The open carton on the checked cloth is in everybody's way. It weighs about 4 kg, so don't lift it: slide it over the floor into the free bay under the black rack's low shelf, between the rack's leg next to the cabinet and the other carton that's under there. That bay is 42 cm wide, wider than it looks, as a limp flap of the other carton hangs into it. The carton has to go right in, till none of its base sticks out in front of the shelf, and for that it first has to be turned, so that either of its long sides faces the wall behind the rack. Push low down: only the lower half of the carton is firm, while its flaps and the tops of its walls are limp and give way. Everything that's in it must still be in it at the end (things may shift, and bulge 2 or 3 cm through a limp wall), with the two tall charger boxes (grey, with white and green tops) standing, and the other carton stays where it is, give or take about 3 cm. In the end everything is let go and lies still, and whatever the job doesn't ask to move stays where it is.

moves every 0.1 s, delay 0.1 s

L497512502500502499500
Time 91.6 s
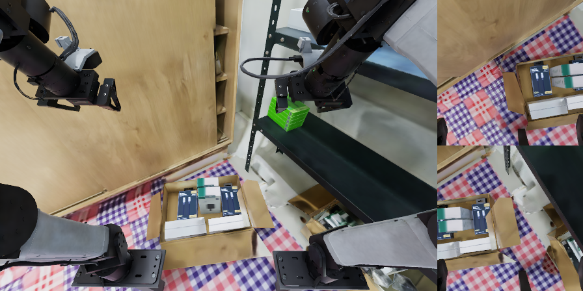C544 R549561343499589546600501500098 L426561344499589546600502500098

L493524504501504498500
L491533505503507498500
L492533504504509497500
L494532503505511496500
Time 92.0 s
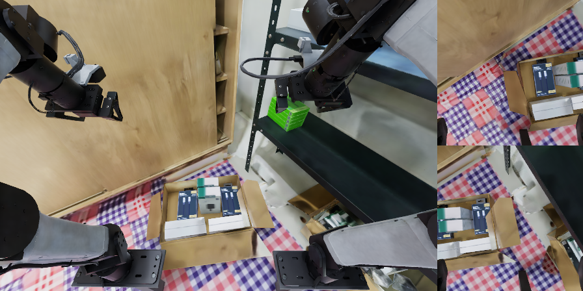C544 R549561343499589546600501500098 L422572346501589545600500498098

L498518502505509497500
L499519502506510497460
L497522505507510497460
L494531504506510496460
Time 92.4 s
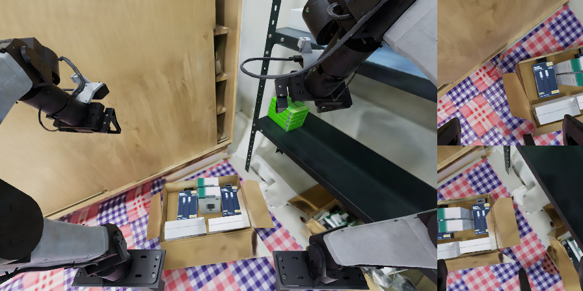C544 R549561343499589546600501500098 L419582347506588546600498490068

L498521503505508497460
L499521504505509497460
L496525506506510496472
L493535505506510496488
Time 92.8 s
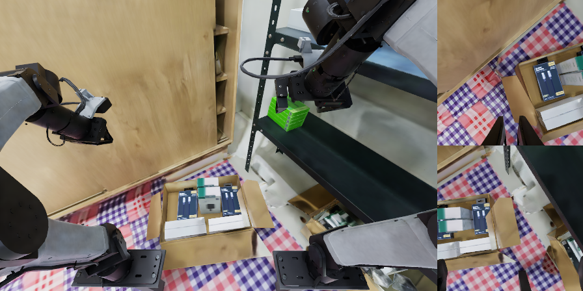C544 R549561343499589546600501500098 L417592348511587548599497484006

L497525504504508496500
L499525504504509496500
L496527506506509496500
L494537505506509495500
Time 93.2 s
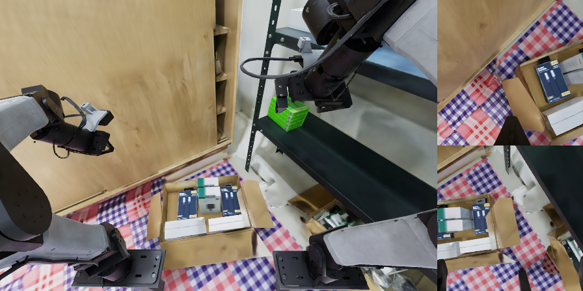C544 R549561343499589546600501500098 L414603349516585550597495477000

L498526503504508496500
L499524503505509496500
L497526505507509496500
L495537503506509495500
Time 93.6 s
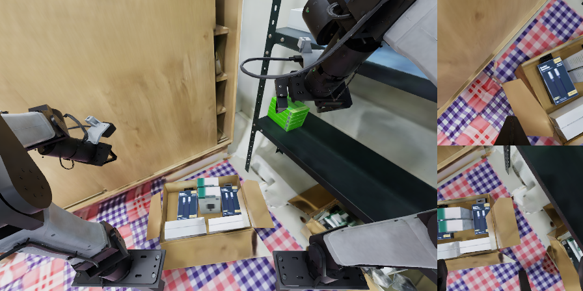C544 R549561343499589546600501500098 L412614350521583551595493471000

L499526501504507496500
L499524502506508496500
L497526505508508497500
L496537503507509495500
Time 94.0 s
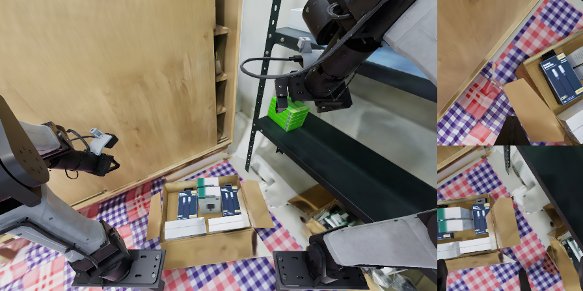C544 R549561343499589546600501500098 L409625350526581552593492465000

L501526500505507495500
L500524501506507496500
L498526504508508497500
L497536502508508496500
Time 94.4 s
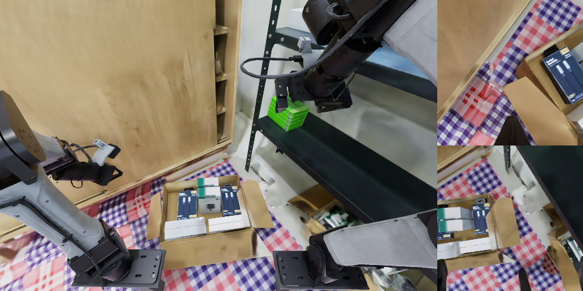C544 R549561343499589546600501500098 L408636350531579552591491459000

L501526500506507496500
L501524501507507496500
L498526504509507497500
L497536502508507496500
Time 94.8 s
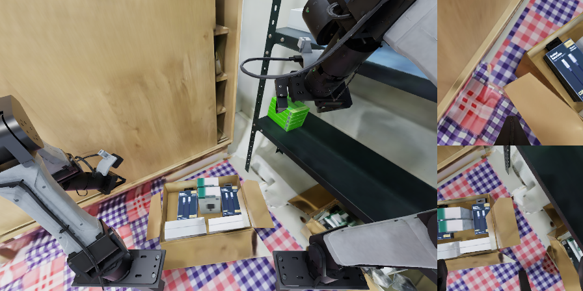C544 R549561343499589546600501500098 L407648350536577553588491453000

L498523503507506496500
L495521506509506498500
L490523511512506500500
L490532509511506499500
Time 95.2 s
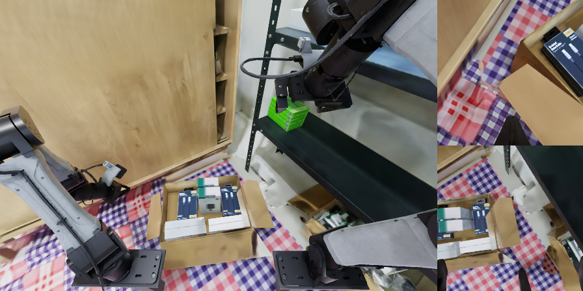C544 R549561343499589546600501500098 L407660348542574552585489448000

L495522506509505498500
L494521508510505498500
L491524510512506499500
L491534508511506498500
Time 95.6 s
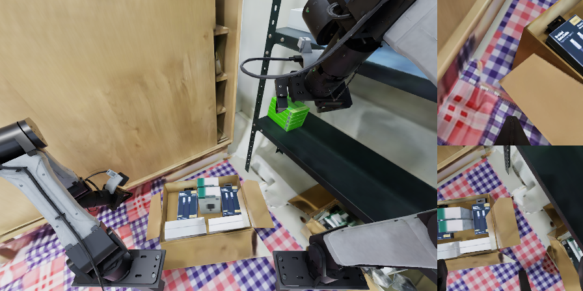C544 R549561343499589546600501500098 L406671348546571553582490443000

L495523506509505499500
L496523508511505499500
L495526510512505500500
L497535508512505499500
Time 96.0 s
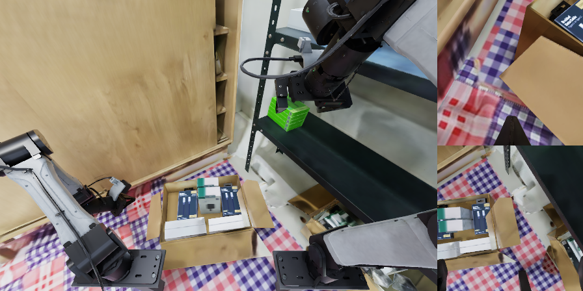C544 R549561343499589546600501500098 L405682348549568554578492438000

L499523504509504498500
L502522506511504498500
L502525509513504498500
L507534508512505497500
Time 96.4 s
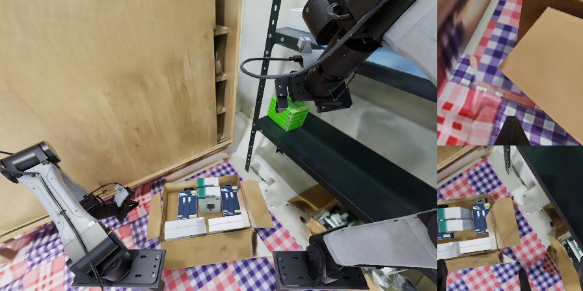C544 R549561343499589546600501500098 L406693349552565555575496434000

L508523504509504497500
L511520507511505498500
L514522511513506498500
L521529511513507496500
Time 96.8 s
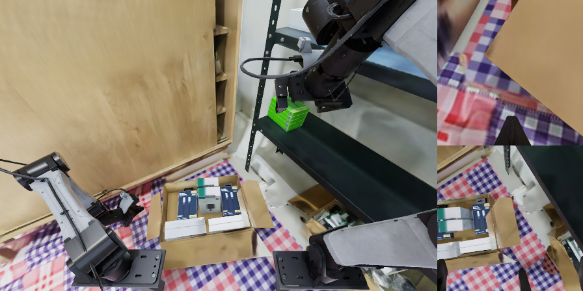C544 R549561343499589546600501500098 L408704349556561557572498431000

L521519507510506495500
L524516508510507495500
L524516511513507496500
L530521512513508496500
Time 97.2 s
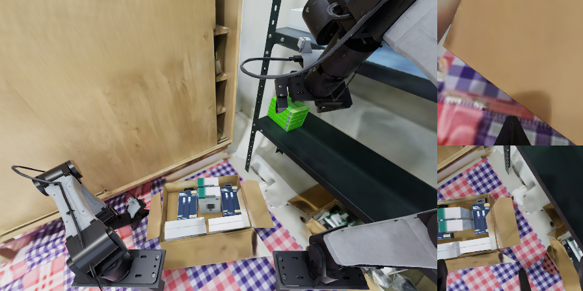C544 R549561343499589546600501500098 L415713350561556557568502426000

L528514506509506494500
L526510505508505494500
L521507509509504495500
L522507509508504495500
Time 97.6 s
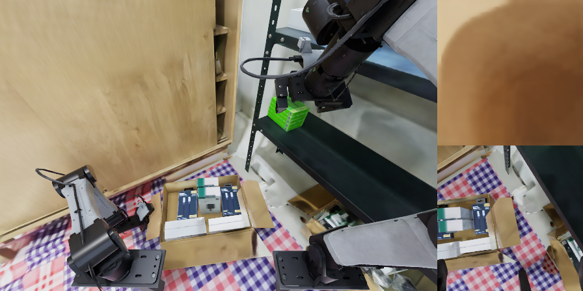C544 R549561343499589546600501500098 L423720351565551556562507422000

L521505505504503494500
L518503504503501494500
L515501505503500495500
L514500504501500494500
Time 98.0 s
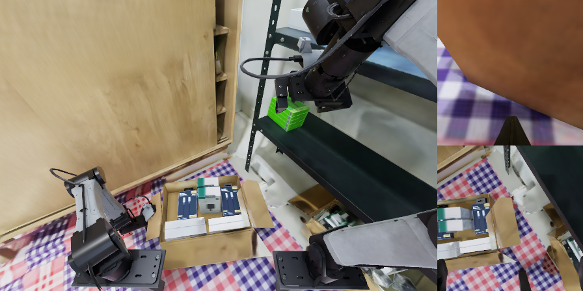C544 R549561343499589546600501500098 L428723352567548556559511420000

L514499501500500493500
L513499501500500494500
L513499501501500494500
L513499501501500494500
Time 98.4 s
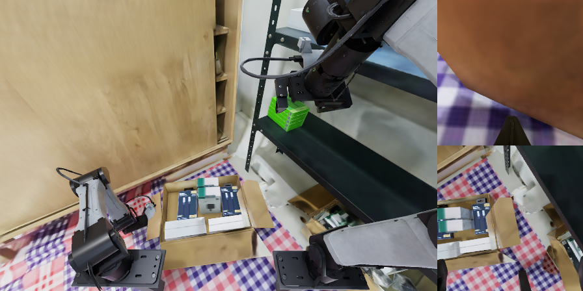C544 R549561343499589546600501500098 L430724353567548556559511420000

L513499499500500494500
L513498499500500494500
L511497500500500495500
L509497499500500495500
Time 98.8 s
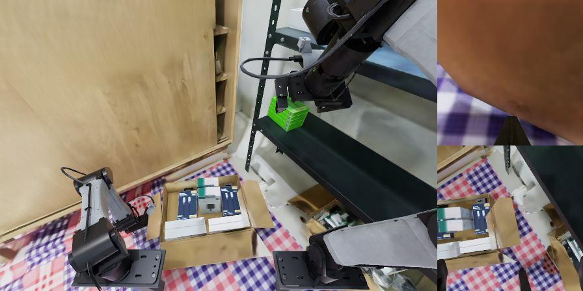C544 R549561343499589546600501500098 L431725355567547557559512420000

L509497497500500494500
L508498497500500495500
L508498497500501495500
L508497497500501495500
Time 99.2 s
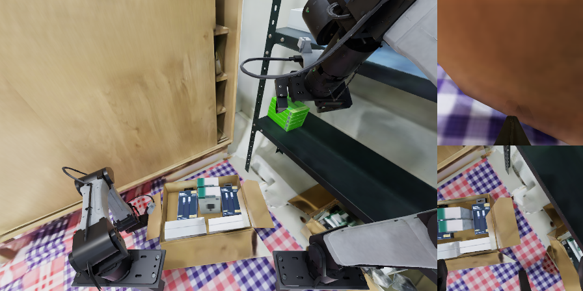C544 R549562343499589546600501500098 L432725355567547557560511421000

L508497497501501496500
L507497497501501496500
L508497497500501495500
L507497497501501496500
L507497497501501496500
L507497497501501496500
L507497497501501496500
L515496495501502493500
L522496493500503491500
L527494489500504489500
L531491486499506487500
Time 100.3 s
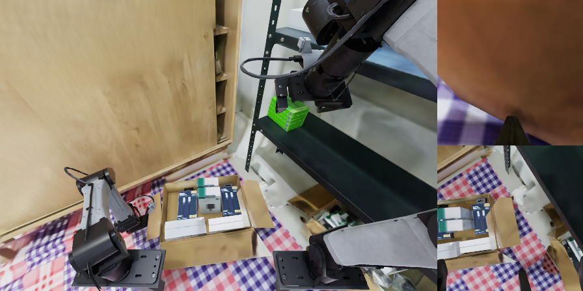C544 R549562343499589546600501500098 L433724355568545558560511421000

L537487483500508484500
L543483480501510481500
L545481479501510480500
L547479478502511479500
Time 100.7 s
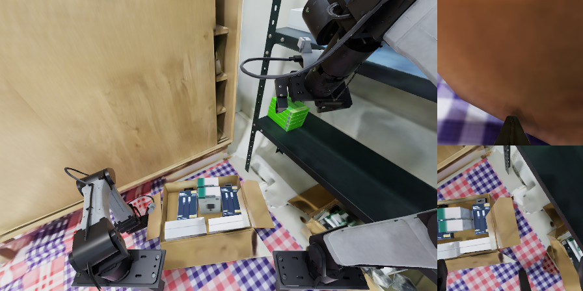C544 R549562343499589546600501500098 L433724355568545558561510421000

L549478478502512478500
L551477478502513478500
L552477479502513479500
L554477479502514479500
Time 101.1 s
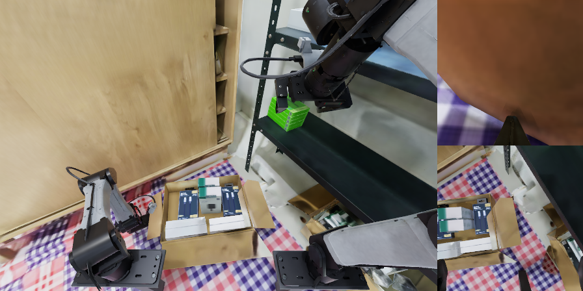C544 R549562343499589546600501500098 L435724355569544558560511421000

L554477478501514479500
L553478478500515479500
L554479477500515479500
L554479478500515480500
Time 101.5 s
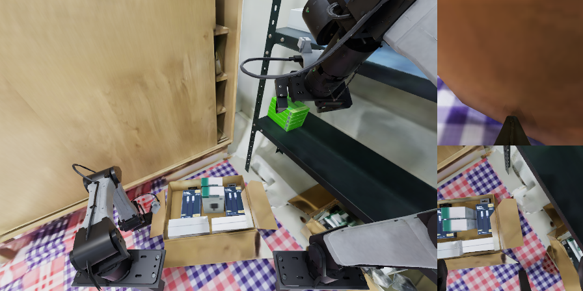C544 R549562343499589546600501500098 L438722357571542556557512419000

L554479478500516481500
L553480476499516481500
L552480476499516481500
L552481476499516481500
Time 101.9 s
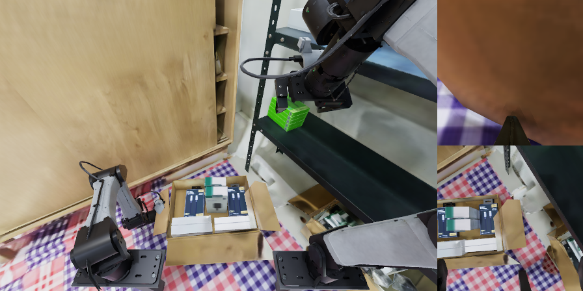C544 R549562343499589546600501500098 L442721358574540554554513417000

L552481475499517482500
L552482474498517482500
L551482475499517482500
L551482475499517483500
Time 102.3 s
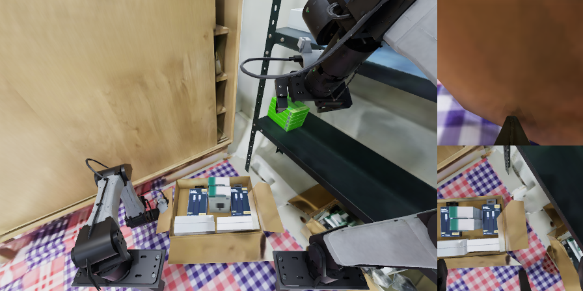C544 R549562343499589546600501500098 L446720360576539552551514415000

L551482474499518483500
L550483474498518482500
L550483474498518483500
L550483474499519483500
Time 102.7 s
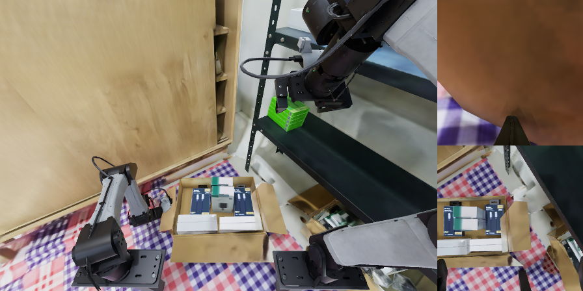C544 R549562343499589546600501500098 L450720361578539550548514414000

L551483474499519483500
L549484474499519484500
L549484474499519484500
L549484474499520484500
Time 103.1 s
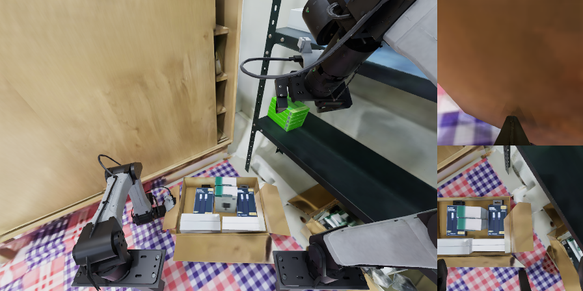C544 R549562343499589546600501500098 L454719362580538547545515412000

L549484474499520484500
L548484474500520485500
L548484473500520485500
L548485473499520485500
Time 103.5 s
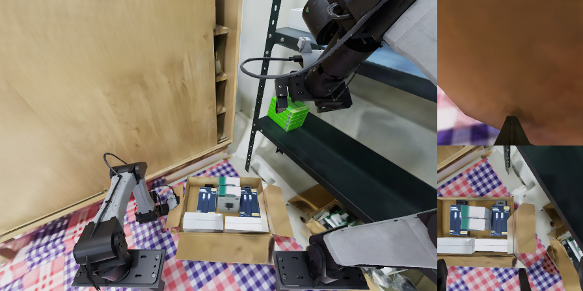C544 R549562343499589546600501500098 L458718363582537545542516411000

L547485473499520485500
L547485473499520486500
L547485473499521486500
L547486473499521486500
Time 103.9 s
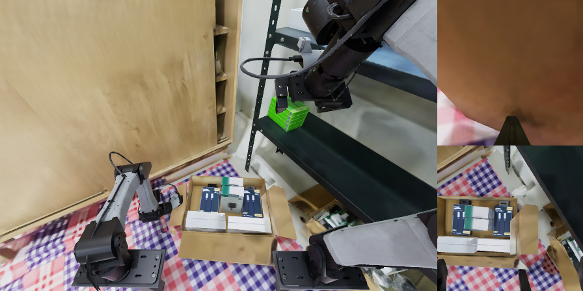C544 R549562343499589546600501500098 L462718364583535542539517409000

L547486473499521486500
L547486472499521487500
L547486471499521487500
L546486471499521487500
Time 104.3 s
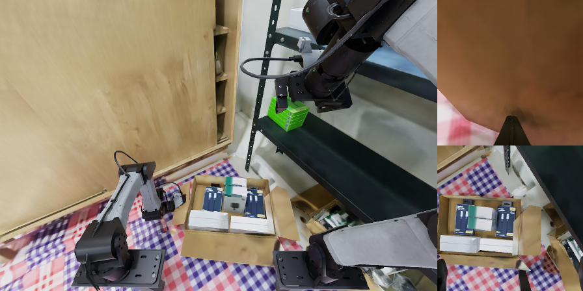C544 R549562343499589546600501500098 L466717365585534540536518408000

L547487470499521487500
L547487469498522487500
L547487469498522487500
L547487469498523488500
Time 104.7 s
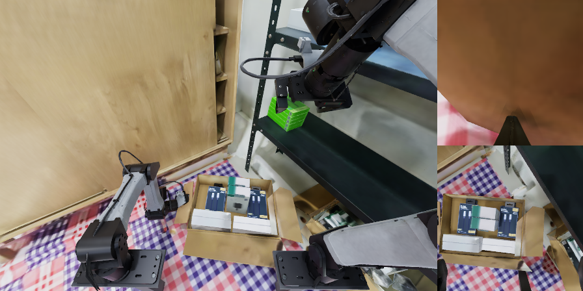C544 R549562343499589546600501500098 L470717366586533538533519408000

L500500500500500500500
L500500500500500500500
L502500498
L503499499
L495500501
L488500504
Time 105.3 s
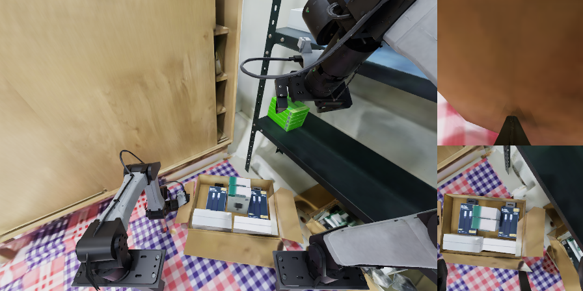C544 R549562343499589546600501500098 L470717366587533537533518407000

L485504515498498502500
L484505531499495504500
L493510533498494506500
L502516526496493506500
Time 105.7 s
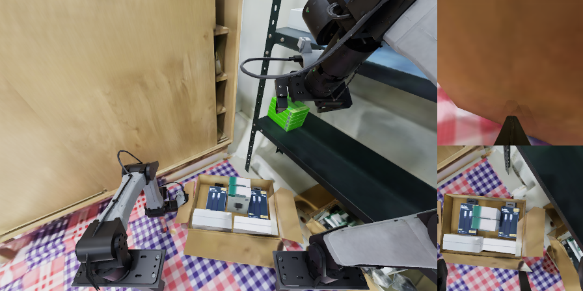C544 R549562343499589546600501500098 L468720366586537535533510406000

L509516515495494505500
L515516505494495503500
L515511502496496502500
L513507504498496501500
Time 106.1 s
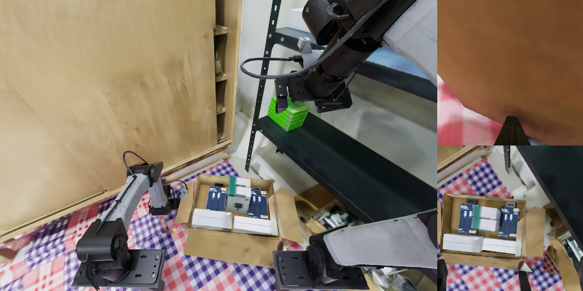C544 R549562343499589546600501500098 L471724370583542537537509408000

L519497502499502498500
L524489500500508495500
L530484495501513492500
L536480490502517490500
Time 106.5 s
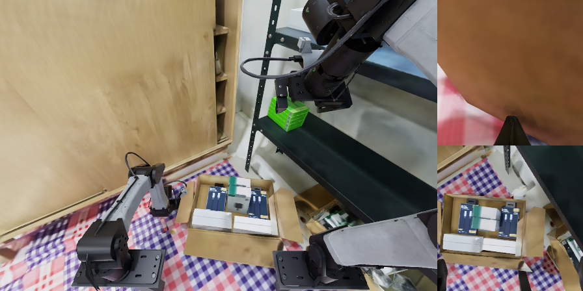C544 R549562343499589546600501500098 L471725371581543540541508409000

L541477487502519488500
L545473484503522486500
L547471483503523485500
L549469481503524484500
L550469480503525484500
L551468480503526484500
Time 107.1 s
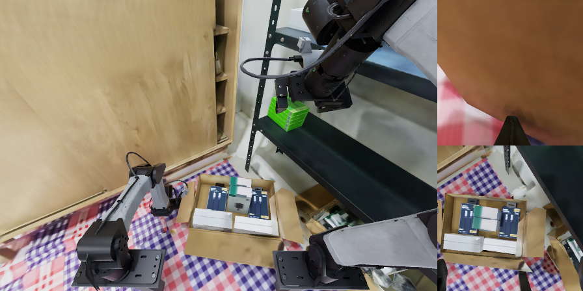C544 R549562343499589546600501500098 L472725371582542539540508409000

L552468480503526483500
L552468480503526483500
L553469479502527483500
L552469479502527483500
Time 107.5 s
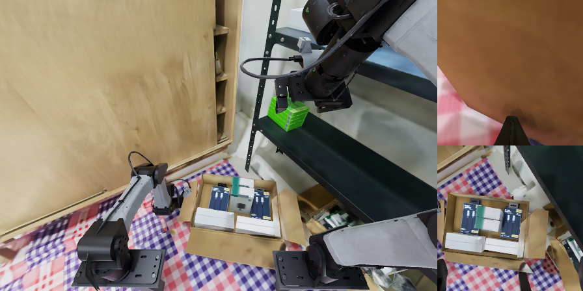C544 R549562343499589546600501500098 L475723372584540537536509407000

L552470478502527484500
L552470478502526484500
L552471477502526484500
L551471477501526484500
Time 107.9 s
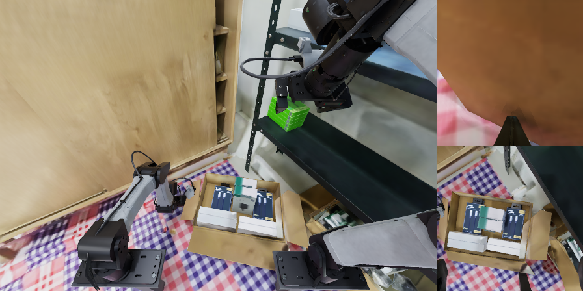C544 R549562343499589546600501500098 L479722373587538533532509406000

L551472476501526485500
L550474475501526485500
L549474475501526485500
L549475475501526486500
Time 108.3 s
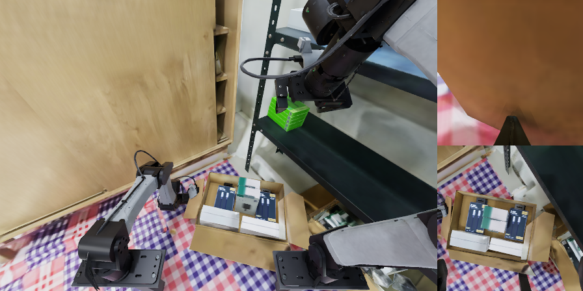C544 R549562343499589546600501500098 L484720374589535528527508404000

L549475473501526486500
L548476473501525486500
L549476472501525486500
L549477471501525487500
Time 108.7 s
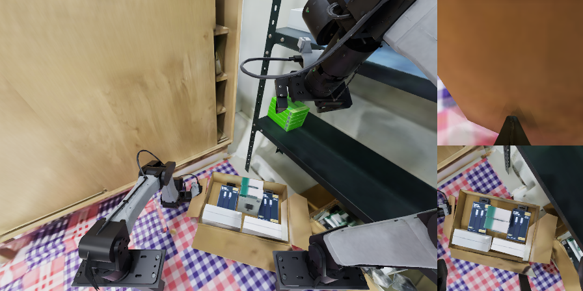C544 R549562343499589546600501500098 L487719375592532524522509403000

L548478471500525487500
L548479470500525487500
L548479470500524488500
L548479469500524488500
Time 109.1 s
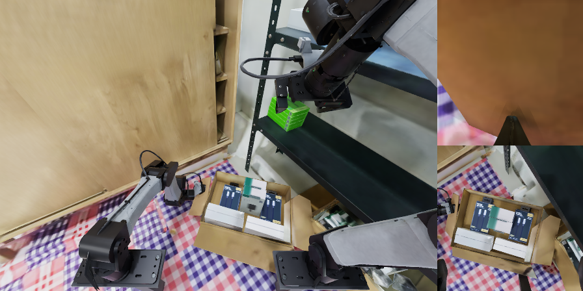C544 R549562343499589546600501500098 L491717376594530520517510402000

L548480468499524488500
L548480467499525488500
L548480467499525489500
L547481466499525489500
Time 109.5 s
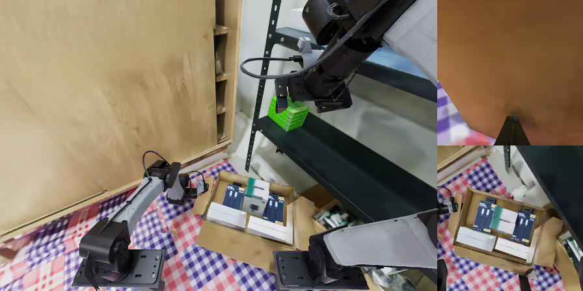C544 R549562343499589546600501500098 L495716377595528516514510401000

L548481466500524489500
L548481465500524489500
L548481464500524489500
L548481464500525490500
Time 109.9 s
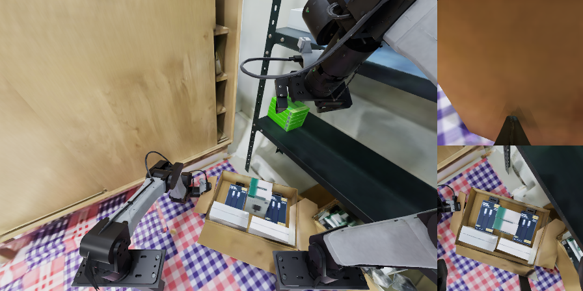C544 R549562343499589546600501500098 L499715377596526512510510401000

L548482463499525490500
L548481463500524490500
L549481462501524490500
L548482462500525490500
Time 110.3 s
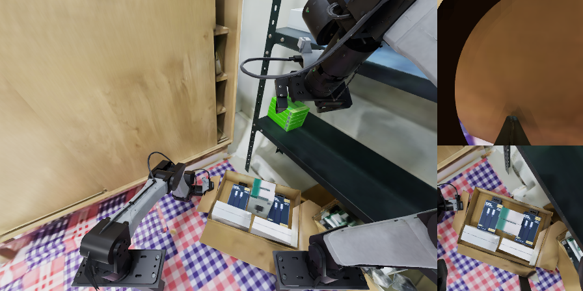C544 R549562343499589546600501500098 L503714377597525508506510401000

L548482462500525490500
L548482461500524490500
L548482460500524491500
L548482460499524491500
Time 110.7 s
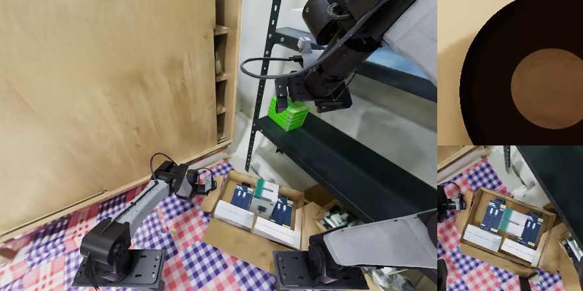C544 R549562343499589546600501500098 L507713378597523505502511401000

L548482460499524491500
L548482459499524491500
L548481459499524491500
L548482458499524492500
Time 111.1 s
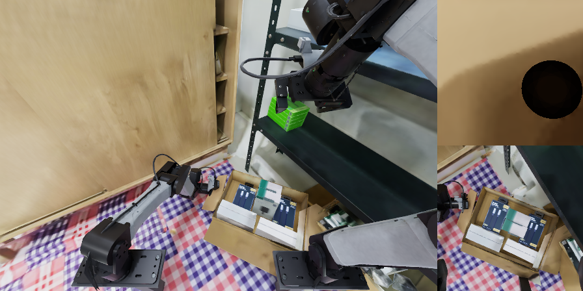C544 R549562343499589546600501500098 L511712378598522501499512401000

L548482458499524492500
L548481458499524492500
L536487466499518494500
L526492473499513495500
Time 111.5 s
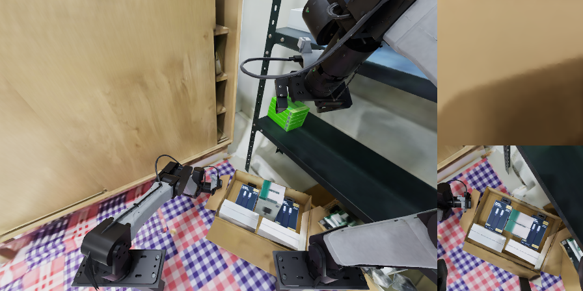C544 R549562343499589546600501500098 L514711378598521498495512401000

L519496478499510497500
L517497480499509497500
L514498484499507498500
L511499487499506499500
